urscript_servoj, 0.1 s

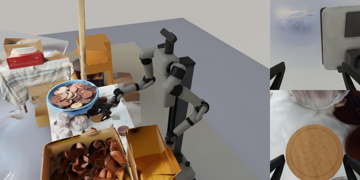R joints 18 15 -10 -111 3 44 -2, 519 -141 14, 69 15 -71, 22 -98 0, 89. L joints 54 37 10 -114 13 48 -7, 122 294 -167, 9 -1 -100, -8 -100 0, 89. Torso joints 680. Base. Camera 705 1310 1256, -26 -78 -56, -95 32 0
servoj([0.3110, 0.2605, -0.1754, -1.9390, 0.0589, 0.7597, -0.0411]) # right
rq_move(2) # right
servoj([0.9505, 0.6514, 0.1661, -1.9931, 0.2323, 0.8350, -0.1198]) # left
rq_move(3) # left
set_torso([0.680])
set_base([0.000, 0.000, 0.0000])

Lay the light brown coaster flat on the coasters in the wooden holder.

servoj([0.3110, 0.2605, -0.1754, -1.9390, 0.0589, 0.7585, -0.0434]) # right
rq_move(15) # right
set_base([0.000, 0.000, 0.0002])
